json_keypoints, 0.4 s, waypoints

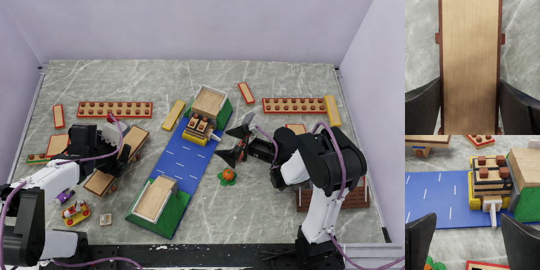R 331 -93 89, 47 88 -9, 88 -47 -1, 78. L 293 233 44, 57 -37 -73, -51 -86 3, 64. Camera -189 9 974, 52 -4 -85, -2 -100 3
{"right": {"points": [274.2, -198.2, 99.1, 287.7, -69.7, 89.1, 373.9, -116.2, 88.2]}, "left": {"points": [223.9, 276.9, 132.2, 271.5, 197.0, 45.5, 314.1, 269.0, 43.0]}}

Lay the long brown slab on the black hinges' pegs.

{"right": {"points": [274.6, -197.4, 99.1, 288.2, -68.9, 89.0, 374.4, -115.4, 88.7]}, "left": {"points": [227.3, 277.7, 155.6, 287.7, 214.3, 70.7, 309.9, 251.4, 69.8]}}
